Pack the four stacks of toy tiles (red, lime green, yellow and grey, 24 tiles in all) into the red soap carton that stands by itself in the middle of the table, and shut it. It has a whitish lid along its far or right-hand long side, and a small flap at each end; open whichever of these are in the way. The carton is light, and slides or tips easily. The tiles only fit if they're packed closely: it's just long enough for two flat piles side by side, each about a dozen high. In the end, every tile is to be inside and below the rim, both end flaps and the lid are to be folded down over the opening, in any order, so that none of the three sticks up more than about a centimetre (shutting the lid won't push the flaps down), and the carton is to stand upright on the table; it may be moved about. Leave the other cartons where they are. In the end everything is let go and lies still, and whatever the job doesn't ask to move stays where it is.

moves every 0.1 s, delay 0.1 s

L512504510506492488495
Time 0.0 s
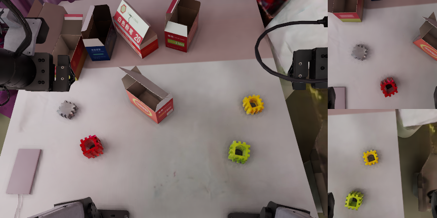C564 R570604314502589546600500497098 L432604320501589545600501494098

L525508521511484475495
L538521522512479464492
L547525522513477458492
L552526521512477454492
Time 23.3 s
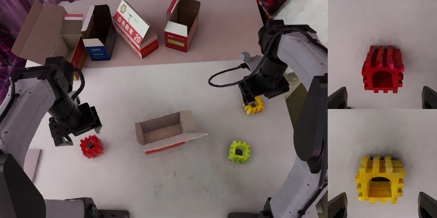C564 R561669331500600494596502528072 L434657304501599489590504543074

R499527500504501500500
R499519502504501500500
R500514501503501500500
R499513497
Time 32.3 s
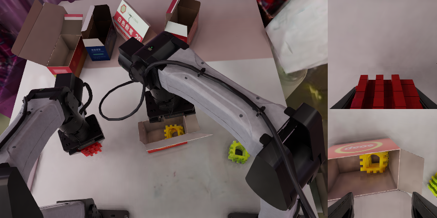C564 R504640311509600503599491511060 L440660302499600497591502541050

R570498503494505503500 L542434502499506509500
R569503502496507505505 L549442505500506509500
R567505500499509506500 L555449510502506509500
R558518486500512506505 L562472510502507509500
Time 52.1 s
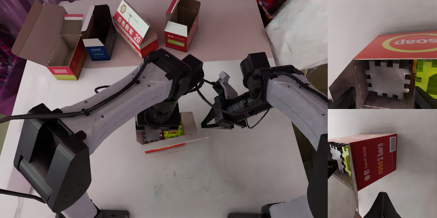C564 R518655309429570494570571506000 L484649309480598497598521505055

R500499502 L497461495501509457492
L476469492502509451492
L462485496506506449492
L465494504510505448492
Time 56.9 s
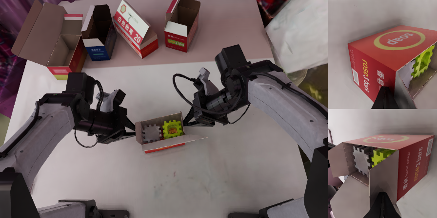C564 R504650308429570490569572506000 L472658307568573506573432509000

R491515505504502499500 L504499500502501496500
R497519502503502498500 L504499500502501496500
R500520500502502498500 L504498500502501497500
R501514502502501498500 L496493496500501497500
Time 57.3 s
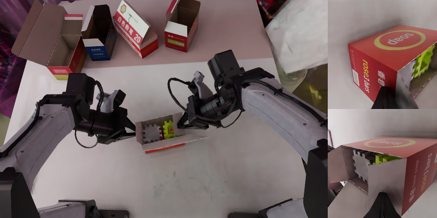C564 R502654307428569492569572507000 L473659307569573506572431509000

R501509503502501498500 L488488493498501498500
R501505503502500497500 L488482495497500498500
R501506503501500497500 L492477499
R501506502501500497500 L501475503
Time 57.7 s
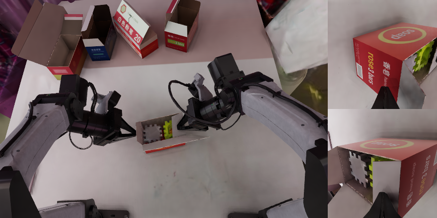C564 R502655307428569492568573507000 L469656306570572505571430511000

R501506502501500497500 L506477505499501500500
R501506502501500497500 L512482505
R501506502501500497500 L517486506500500500500
R501506502501500497500 L518494505500500500500
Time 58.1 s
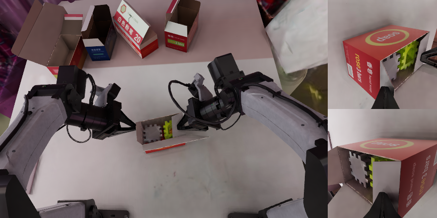C564 R502655307428569492568573507000 L472651308570571504571430509000

R501506502 L517499506502500501500
R502505502 L512506506503499501500
R502505502 L508512504503499501500
R502505501 L503516501
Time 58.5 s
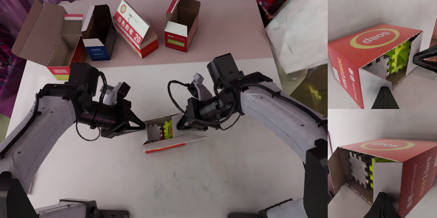C564 R501655308428569493568573508000 L477652308571571504570429508000

R502504501 L501516499501498502500
R510497503505507485500 L500510500
R518489506510514473500 L499506500
R518469501521518466500 L498505500
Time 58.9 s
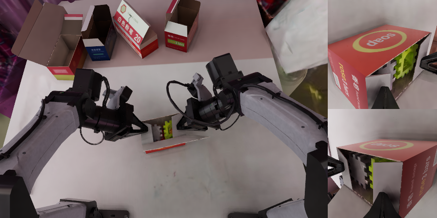C564 R502654307435576497575565509000 L478655308572570505569428508000

R516451498529520465500 L498505500500500503500
R507443484537519469500 L497505499500500503500
R503446473539519472500 L497505499500500503500
R499470459537515476500 L497505499500500503500
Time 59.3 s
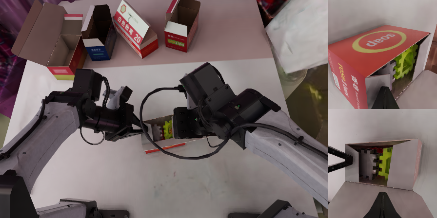C564 R499638298459586531591535522000 L478655308572570505569428508000

R498489456534513479500 L498505499500500503500
R501518469528510482500 L497505500500500503500
R504537482522509483500 L497505499500500503500
R513541508515512486500 L498505499500500503500
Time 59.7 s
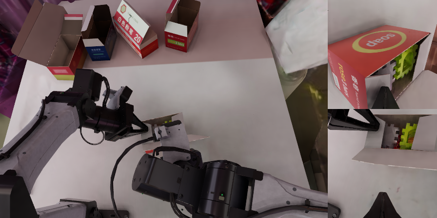C564 R495642279475581553595508531000 L478655308572570505569428508000

R512532523511511492500 L498505499500500503500
R508513523508509499500 L497505499500500503500
R503501517506506501500 L497505500500500503500
R499496510505503501500 L498505499500500503500
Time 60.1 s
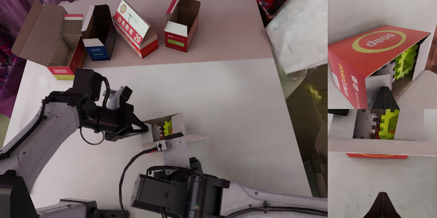C564 R498651283486579560597499524000 L478655308572570505569428508000

R500497508503503500500 L498505499500500503500
R501497507503502500500 L497505499500500503500
R501498506503502499500 L497505499500500503500
R502497506503502500500 L497505499500500503500
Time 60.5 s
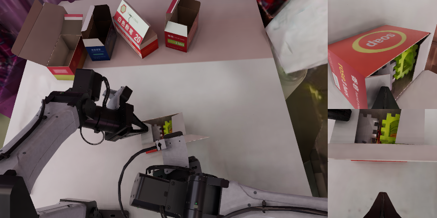C564 R497651283485578560597500524000 L478655308572570505569428508000

R502497506502502499500 L498505499500500503500
R502498505502502499500 L498505499500500503500
R502498505502502499500 L498505500500500503500
R502498505502502499500 L497505499500500503500
R502498505502502499500 L497505500500500503500
R502498505502502499500 L498505499500500503500
R502498505 L498505499500500503500
R502497505 L497505500500500503500
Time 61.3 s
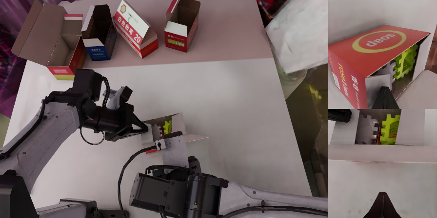C564 R497651284485578561597500523000 L478655308572570505569428508000

R502497505 L497505499500500503500
R502497505 L498505499500500503500
R502497504 L498505499500500503500
R502498504 L498505499500500503500
R501498504 L497505500500500503500
R501498503 L497505500500500503500
R501498503 L498504499500500503500
R501498503 L498504499500500503500
R501498503 L498505499500500503500
R501498503 L497505499500500503500
R499492509501500499500 L497504500500500503500
R498487516501498498500 L498504499500500503500
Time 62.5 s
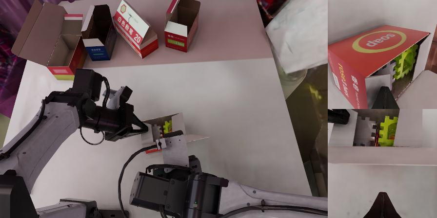C564 R498650285486578561597499523000 L478655308572570505569428508000

R494480522 L498504499500500503500
R490476523500497500500 L497504500500500503500
R487480524500496501500 L498504499500500503500
R487485525499496501500 L498504499500500503500
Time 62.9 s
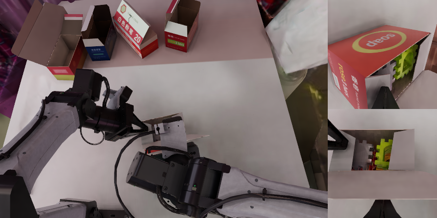C564 R497644293488576564598499521000 L478655308572569505569428508000

R487492526499496501500 L498504500500500503500
R484494528500496503500 L497504499500500503500
R483499528500496504500 L484495487499504503500
R482503528501496504500 L470485475497509504500
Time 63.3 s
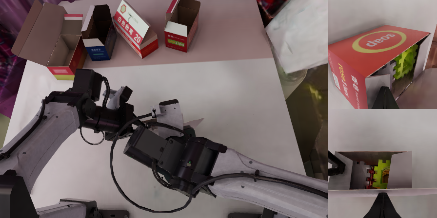C564 R496644302489577563598497520000 L478655308572569505569428506000

R483509526501497504500 L450474480497506503530
R484513523501497504500 L439465490499502502530
R486516517500497505500 L446466498502500500540
R489519512500497504500 L458473498501501499531
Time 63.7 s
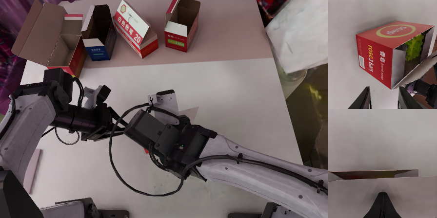C564 R494648309489576564598498519000 L459648307569572508572431509038

R493523505499497502500 L480483492499503499521
R495524501498497500500 L493488492498504499506
R496517499498497501500 L500491493499503499500
R496510499498497501500 L500491496
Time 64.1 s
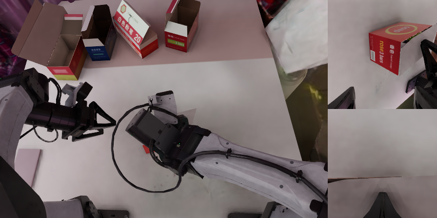C564 R493653311489576564598498520000 L454646306569572506572431508059

R497509497497497501500 L499491499
R498509496497497500500 L499492499
R506500488492496496508 L499492500
R514490480487495493508 L499492500
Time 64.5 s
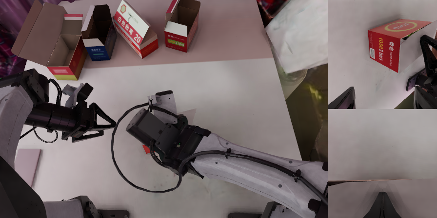C564 R493653311488576564598498520000 L454646305569572505572430507059

R526473478485496494540 L499492500
R534458479486497498535 L499492500
R533456485490499502538 L499492500
R528464487492499503520 L499492500
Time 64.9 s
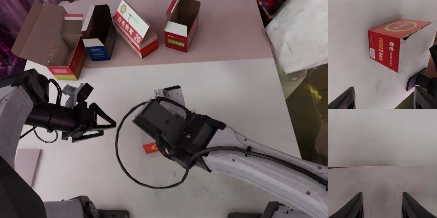C564 R502643308491582556598497520049 L454646305569572505571430507059

R516483488493497501511 L499493501
R506495490494497500500 L499495500
R499498492496496501500 L500497500
R496496495497497502500
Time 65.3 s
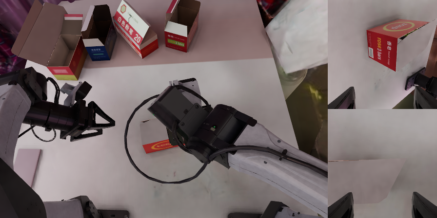C564 R507640306493585552598497520060 L454644305570572505571430507059

R495495497498497503500
R495494498499497503500
R495494499499498503500
R495494499500498503500
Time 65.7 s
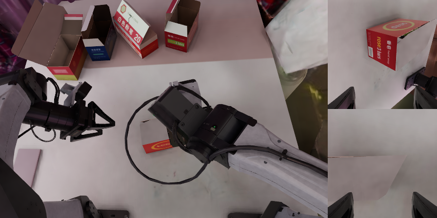C564 R507640306492586551598496520060 L454644305570572505571430507059

R495493499500498503500
R495493499500498503500
R495493499500498503500
R495493499500498503500
R495493499500498503500
R495494499500498503500
R497495499
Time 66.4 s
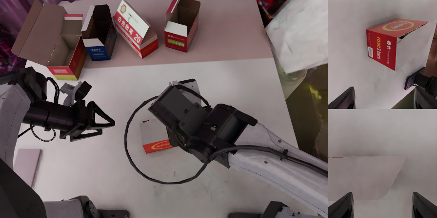C564 R506639306491586551598498521060 L454644305570572505571430507059

R498497499
R499498499
R499498500
R499498500
